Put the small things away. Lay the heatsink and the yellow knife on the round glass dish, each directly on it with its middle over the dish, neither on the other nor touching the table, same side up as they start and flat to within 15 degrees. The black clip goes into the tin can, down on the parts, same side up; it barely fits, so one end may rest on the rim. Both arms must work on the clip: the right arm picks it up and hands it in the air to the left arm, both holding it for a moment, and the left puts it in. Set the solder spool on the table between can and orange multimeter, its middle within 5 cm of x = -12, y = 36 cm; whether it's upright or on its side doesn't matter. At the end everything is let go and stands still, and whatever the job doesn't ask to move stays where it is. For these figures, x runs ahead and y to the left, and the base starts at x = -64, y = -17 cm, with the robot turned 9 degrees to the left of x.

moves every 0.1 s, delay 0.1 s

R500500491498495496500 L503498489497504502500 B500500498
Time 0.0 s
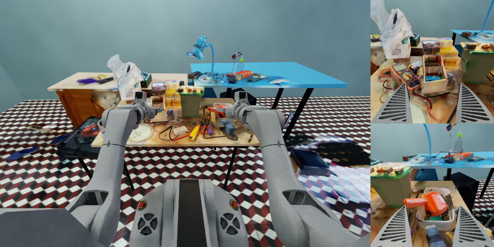C536 R562611439499544590600500501119e556591282 L452612438504545589600497497119e436591282 E500536

R500501483495489492500 L506498479495508504500
R503503477493486489491 L507497472493510505494
R505503476493486488491 L508499469492510505494
R505502476493486488491 L507497470492510506493
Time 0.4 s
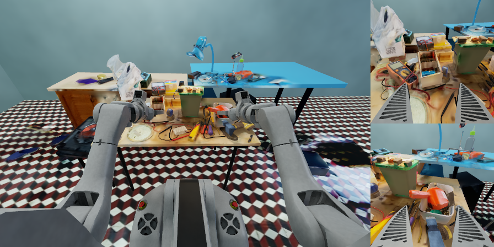C536 R561612432490551585598489518109e566592282 L455611429511553584599502486113e430589282 E500536

R504501476493486489500 L507495471493511506500
R505499477494486489492 L508495471493511506494
R506499477494485488495 L507497470492511506500
R506499486496491492500 L501499483495506505500
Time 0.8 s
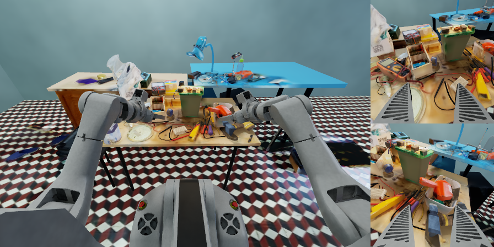C536 R561613422481561577589478540099e582589282 L461610418521561577595505470106e418583283 E500536

R507499487496492492496 L498499480493507507500e443451511
R500501480494488491495 L500501473491509508500e447444513
R504499477494486489492 L502501471491511509492e455441516
R506498478494486488495 L503500473491512510492e465442517
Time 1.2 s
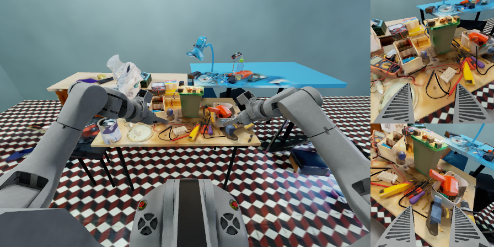C536 R562614414478569569579471554092e596582283 L468613407526570566590507457102e403568287 E500536

R505498478494486488493 L501498481493510509492
R506496479495485488495 L507498485494510508500
R505496479495485489492 L514503485493511507493e495458522
R505496479494486489495 L515501488494511506500
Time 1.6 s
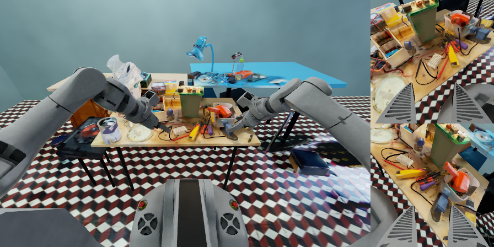C536 R563616402476580555558466574080e609570285 L474617396528582550579510439090e397549296 E500536

R505495480494486489493 L517499492495510505494
R506493482495485488500 L520504490494510506500e511465526
R505493482495485488492 L521504491493510506494e515465527
R504493481495485489495 L523499496495510504500
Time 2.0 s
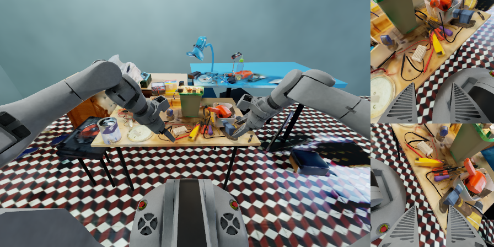C536 R564617393479589541535467588069e616560287 L482622390528589537568509427083e402537306 E500536

R503493482495485489493 L524502496495510505495
R503494481495485489495e510472507 L525508491494511505500e526474525
R502494481495485490492e509472507 L525505493494511505494
R504489484496486490495 L525502496495510504500
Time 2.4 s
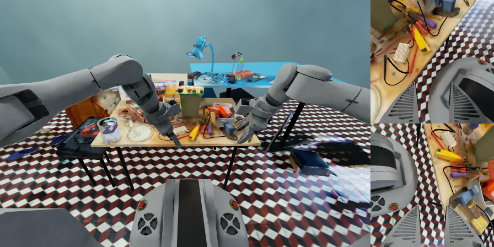C536 R564618384485594530514472595060e618553289 L490627385526593525557506418077e409530314 E500536

R502491493499491493500 L518499499498506503500
R499495492498492495495 L516500498498505502500e520477512
R500499487496492494495e503483505 L514505495496506503500e523474512
R500499488497492494500e503480506 L516498500497506502500
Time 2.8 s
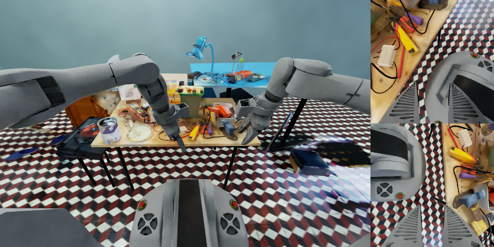C536 R565619377491597522499478597052e619547291 L496631382523596516550502413075e418523320 E500536

R501490499500494496500 L514497502499504502500
R500493498500495497500 L511500499499504501494
R500498494498495497500 L508502498499504501494e515481505
R499500494498495497500e502487503 L507501499499503501500e516479504
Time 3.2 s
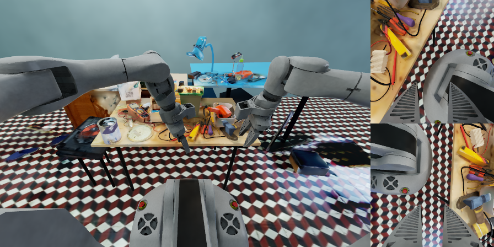C536 R566617375494598520491479597052e620542293 L499633379522597511544500410069e425518323 E500536

R499498496499496497500e502485504 L509494505500502501500
R499493500500497498500 L509497501
R499494499500496498500 L508501498499502501500
R499499495499496498500 L505502498499503501500e514487502
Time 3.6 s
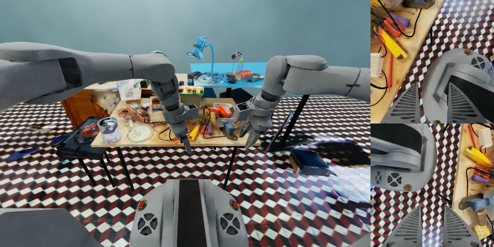C536 R566616374497598518486482597052e620538294 L502633380520598509542500409069e430513324 E500536

R499500497e501490502 L503501500e510487501
Re501491501 L505494504
R498494504 L503496501
R499497502 L502499499
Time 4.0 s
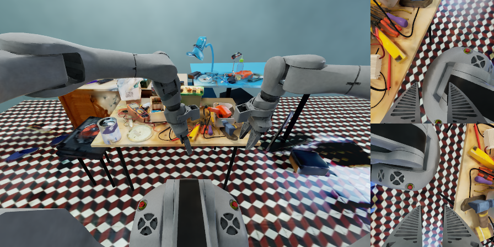C536 R566617373497598517484482597052e621537294 L502632380520598509540501409069e433511324 E500536

L502499499
L502499498
hold
hold
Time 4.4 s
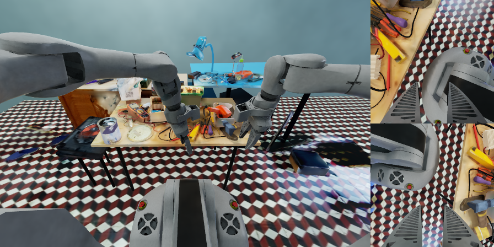C536 R566616373497598518484482597052e621537295 L503632380520598509540500409069e433511325 E500536

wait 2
B505501500
B509502500
B514503500
B518504500
B521505500
B522506500
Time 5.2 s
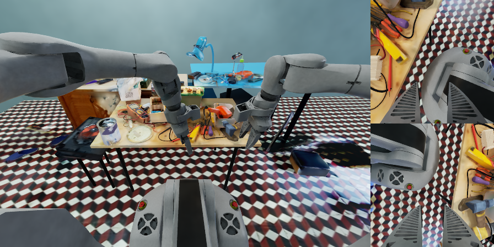C536 R568619373497598518483482597052e623539295 L505635380520597509541500409069e434513324 E500536

B522506500
B522506500
B522506500
B522506500
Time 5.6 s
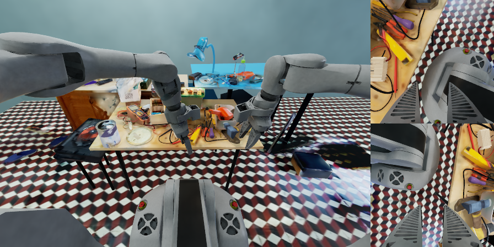C536 R567611376497598518483482597052e622531298 L504627382520597509541500409069e434505326 E500536

B522506500
B522506500
B522506500
B522506500
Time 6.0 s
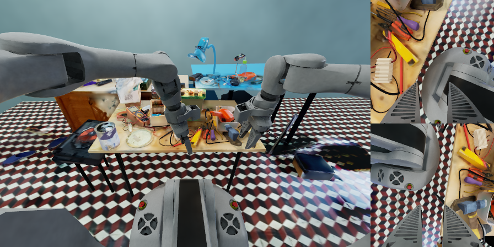C536 R565615376497598518483482597052e620535298 L502631382520597509541500409069e432509326 E500536

B522506500
B522506500
B522506500
B522506500
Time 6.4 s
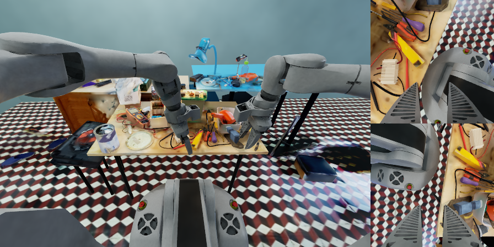C536 R567615375497598518483482597052e623535297 L504630381520597509541500409069e434509325 E500536

B522506500
B522506500
B522506500
B522506500
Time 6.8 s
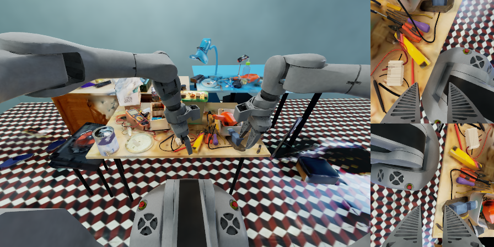C536 R570615376497598518484482597052e625536297 L507631383520597509540500408069e437510327 E500536

B522506500
B522506500
B522506500
B522506500
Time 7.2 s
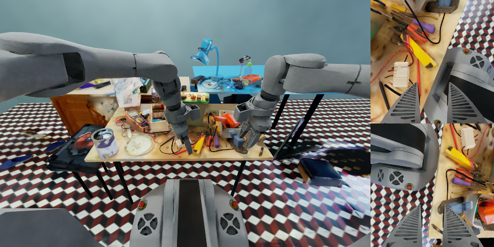C536 R566613376497598518483482597052e621533298 L503629382520597509541500409069e433507326 E500536

B522506500
B522506500
B522506500
B522506500
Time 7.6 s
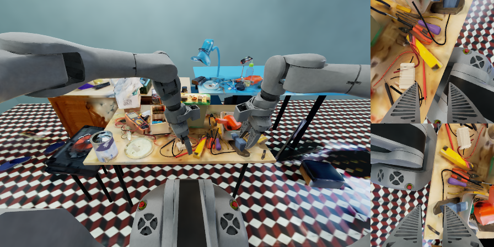C535 R566614374497598518483482597052e621535296 L503630381520597509541500409069e433509325 E500536

B522506500
B522506500
B522506500
B522506500
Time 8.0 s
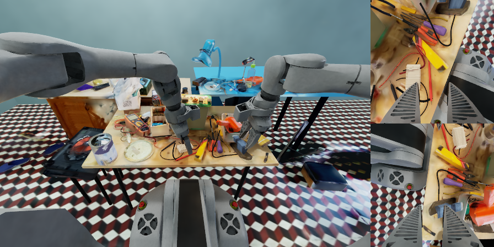C536 R566615375497598518484482597052e621535296 L503630382520597509540500408069e433509326 E500536

B522506500
B522506500
B522506500
B522506500
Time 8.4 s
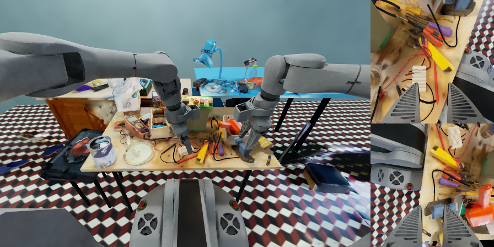C536 R569613374497598518484482597052e624534296 L506629381520597509540500409069e436508326 E500536

B522506500
B522506500
B522506500
B522506500
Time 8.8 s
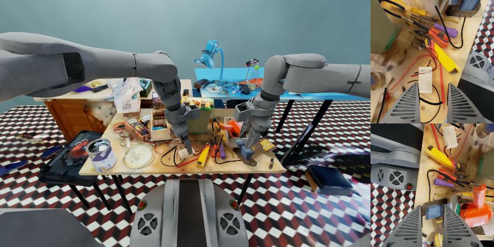C535 R570615375497598518484482597052e625535296 L507631382520597509540500409069e437509326 E500536

B522506500
B522506500
B517505500
B512504500
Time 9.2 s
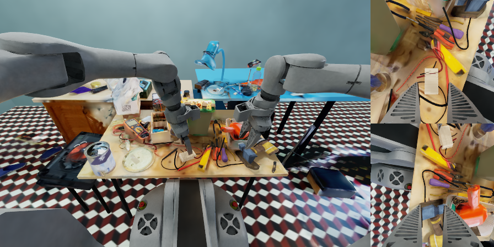C536 R568617372497598518484482597052e623537293 L505633379520597509540500408069e435511323 E500536

B508503500
B505502500
hold
hold
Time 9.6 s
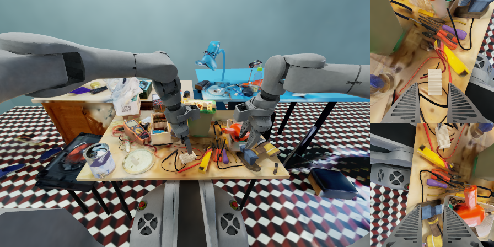C536 R566617372497598518484482597052e621537294 L503633379520597509541500409069e433512323 E500536

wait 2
L499510498
L499521495500499500500
L500526494
L502524494
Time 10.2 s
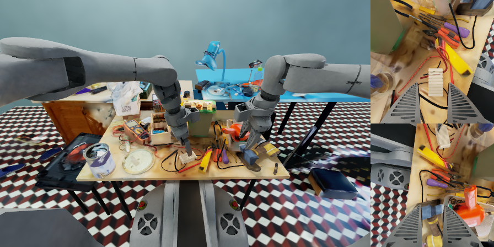C536 R566617372497598518483482597052e621537294 L503639378521597509541500409069e433514323 E500536

L502519498e508504502
L500514499e508500502
L503507502
L503507503
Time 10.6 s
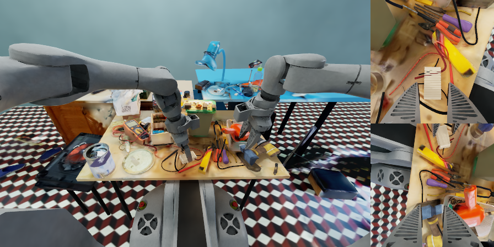C536 R566617372497598518484482597052e621537293 L504644377520597509541500409069e435516324 E500536

L501509501
L501509500
L500509500
L500509500
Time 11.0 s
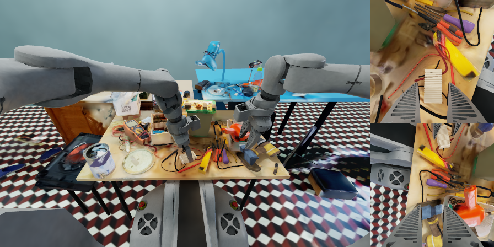C536 R566617372497598518483482597052e621537293 L504646378521597509542500409069e436517324 E500536

L500508500
L500505500500500500494
L499504500500500500494e505498501
L499503500500500501488e505497501
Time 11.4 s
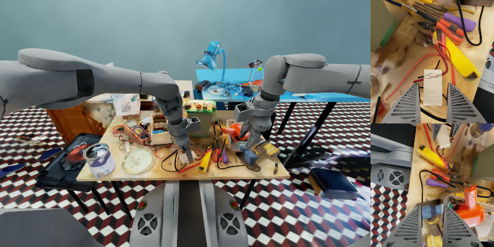C536 R566617372497598518483482597052e621537293 L504649377520598509542499409063e437518324 E500536

L501498503500500500488
L501499501500500500488
L499500500500500500488
L499501501500500500488
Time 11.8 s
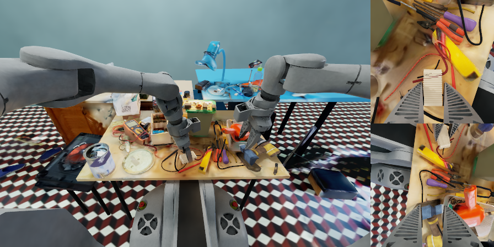C536 R566617372497598518483482597052e621537294 L505648378521597509542499409045e438517324 E500536

L499501500500500500488
L500500500500500500494
L500500500500500500494
L500500500500500500494
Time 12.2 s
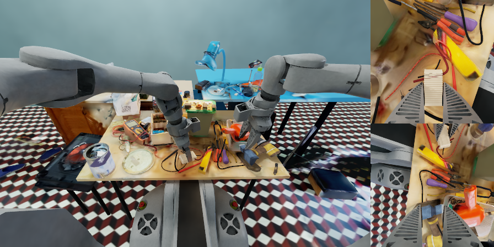C536 R566617372497598518483482597052e621537294 L504648378521597509542500409044e437516324 E500536

L500500500500500500504
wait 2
L497486500500506500500
L495471500500512500500
L497468503501511500500
Re501488501 L487475505501512500500
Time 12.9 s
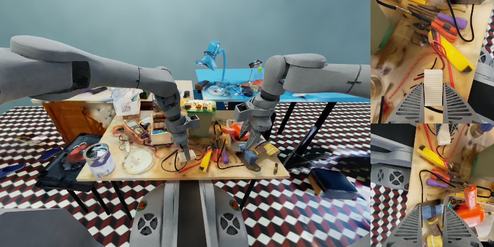C536 R566618371497599517483483597052e621536294 L502641377521598505529499404044e435511323 E500536

Re502485502 L475481504501514500500
R500493506 L468486506501513499500
L468492506501512499500
R500503498 L466497505500512499500
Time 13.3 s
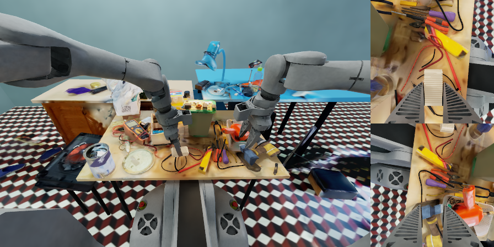C536 R566616372497598518483482597052e622533294 L491638378521598502512500401044e430506321 E500536

R501503498e501485501 L467497504500512499500e478501493
R496504498500497498500e500483504 L466498505500511499500e478503493
R491495505503494497500 L465501502500510499500
R486503498502492496500 L464502502500511499500
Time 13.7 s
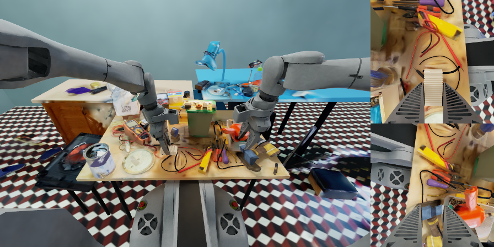C536 R565617372499598519480481596052e621531295 L477638379522598498495500400044e423506319 E500536

R485508494501491496500 L465499503500511499500
R485509493500491495500e493486511 L465499504500511500500
R486509493500491495500e492483512 L465500504500512500500
R484502498502490495500 L465500504500512499500
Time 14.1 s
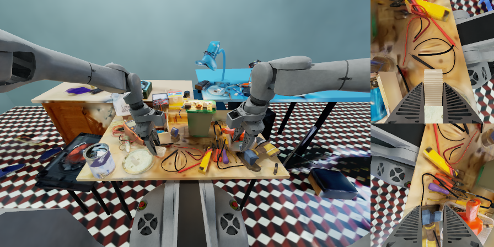C536 R559620371502598520467482593052e618529299 L463638380521598495478500402044e418508317 E500536

R485504496501490495500 L464502502500511499500
R486508493501491495500 L465505501500511500500
R487509492500491495500e490484512 L467507501500511500500
R487509492500491495500e488481513 L480515500500506500500
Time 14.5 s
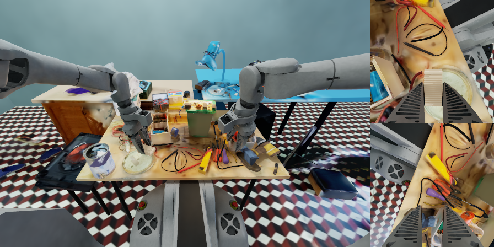C536 R553622369506597522454483587052e614525304 L449639381521598492463500407044e416511317 E500536

R487503498502491495500 L492522499
R488505496502491495500 L500520499
R489508494501491494500 L500515499
R489508494501491494500e484483513 L501507500500500500514
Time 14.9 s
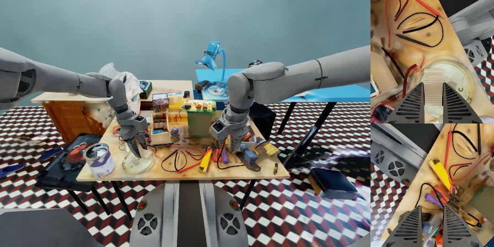C536 R545623368509596527441484579052e609521309 L447646380520598491461500408045e418516318 E500536

R490508493500491494500e483481513 L501503501500500500513
R490505496501491494500 L501500501500500500509
R491507496501491494500
R493508496501492495500 L501484501500500500505e502487500
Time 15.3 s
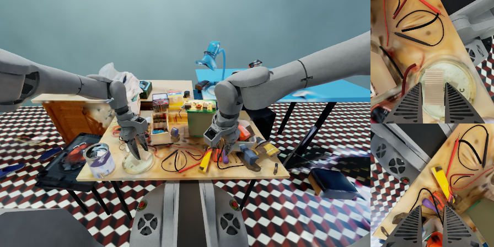C536 R539625367511595530430486570052e602517314 L446646380520598491462499408055e418514318 E500536

R495507495501493495500 L500469502500500500505e499478497
R498507495500495495500e486485507 L502466507
R498508494500494495500e483483508 L500470508501494499500
R495505499502492494500 L498471507500488498500
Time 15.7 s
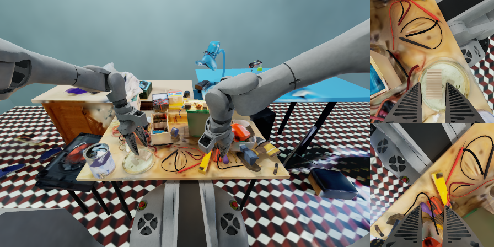C536 R534627366513594532423489563052e596515317 L446635382521598492465500406058e416508316 E500536

R494506497501492494500 L496470509500484498500
R495507496501492494500 L495471511500483499500
R497508496501492493500 L495472512500482499506
R497509496501492493500 L496473512500483499505
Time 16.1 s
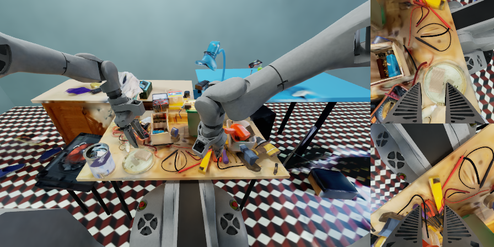C536 R527628365515592536415493553052e589513320 L444625385523597497488499401061e413502314 E500536

R502507497501495495500e485489504 L497482508500489499500e500486496
R504507497500496496500e487488503 L498485507501491499500e502487497
R503504500501496496500 L498483509501490499500
R503504500501496496500 L499482510501490499500
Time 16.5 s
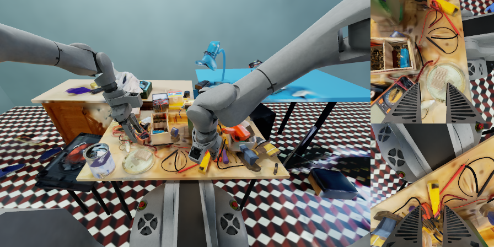C536 R524629363515591538412495547052e584511322 L443620387524597500500500400062e413498312 E500536

R506504501501497496500 L499488507500492499500
R508503502501498496500 L500490505500494499500
R509503501500499497500 L499491504500495500500
R510503501500499497500 L500491505501495500500
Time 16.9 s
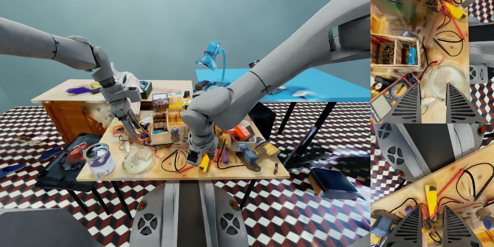C536 R522630363515591539409497542052e580510323 L442616390524597502510499400062e412496311 E500536

R510503502500499497500e493490500 L501491504501495499500
R510504502500499497500e492490500 L501491504500495499500
R509502503501499497500 L500492504500495499500
R511502502 L500494503500496499500
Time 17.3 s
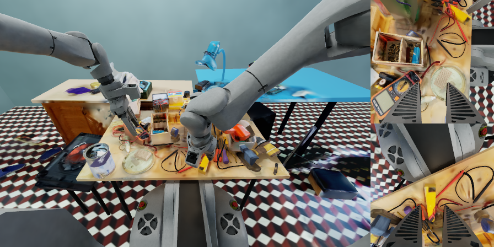C536 R520631363515590540408498540052e578509323 L442614391525597503516499401062e412494311 E500536

R512502502 L501496502
R514502503 L502497502e504496500
R514502503 L502498501e504496500
R514502503 L501497503
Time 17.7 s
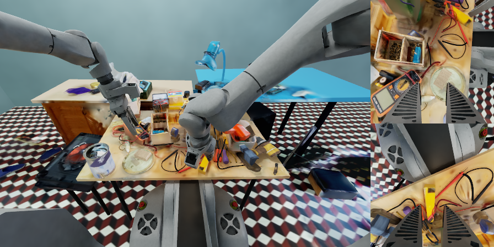C536 R521631363516590540408498540052e577509323 L442614391525597503517499401062e413494311 E500536

R514502503 L502497502
R508500502
R505500501
R503500501
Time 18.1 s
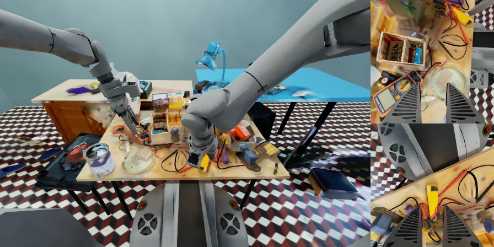C536 R523631363517590540409499540052e578508323 L442613391525597504517499401062e413493311 E500536

hold
hold
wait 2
R502511505
R503521510
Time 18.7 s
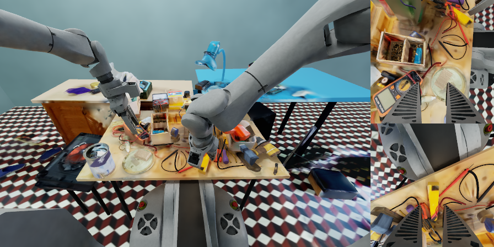C536 R524632364517590541409499541052e578509323 L442613391525597504517499402062e413493311 E500536

R503525510500499500494
R502522508500499500494
R501518506
R500513504
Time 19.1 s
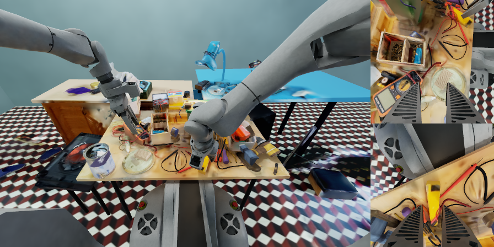C536 R526640369517590541409499541046e577514324 L442613391525597504517499402062e413493311 E500536

R500511502
R500510502
R500509502
R500508502
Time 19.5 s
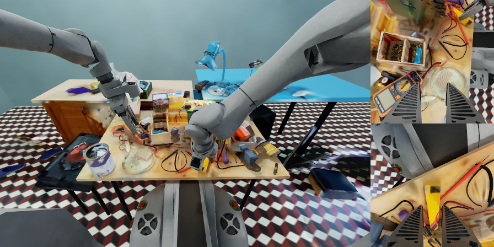C536 R526643370517590541409499541046e577516324 L442613391525597504517499402062e413493311 E500536

R500508502
R500508502
R500508502
R500505500499499500493
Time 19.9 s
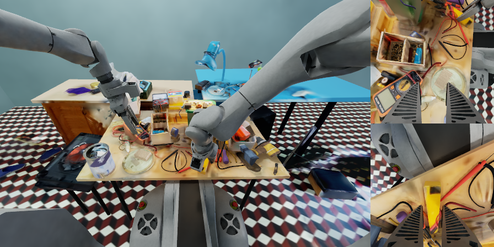C536 R526646371517590541409499541044e577518324 L442613391525597504517499402062e413493311 E500536

R499503499499499500493
R499502499500499500486
R500501500500500500486
R500501499500500500486
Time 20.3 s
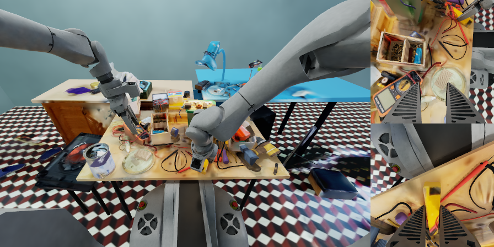C536 R526646371517590541408499540031e577518324 L442613391525597504517499402062e413493311 E500536

R499501499500500500486
R499501499500500500493
R500501499500500500493
R500501499500500500493
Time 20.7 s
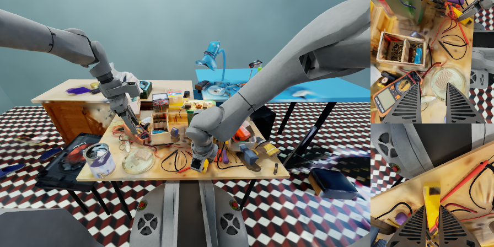C536 R526646371517590541408499540031e577518324 L442613391525597504517499402062e413493311 E500536

hold
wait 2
R497488498500493500490
R494476496500485500490
R490470497500481500490
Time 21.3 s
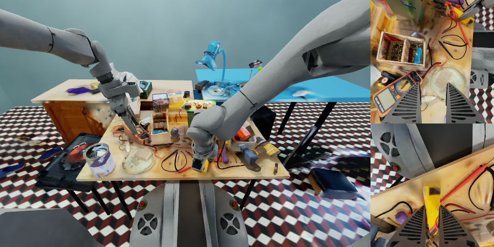C536 R525643370513590542405500531031e578514323 L442613391525597504517499402062e413493311 E500536

R487470498500481500490
R483474498500481500490
R479479497500481500490
R474486496500480500490
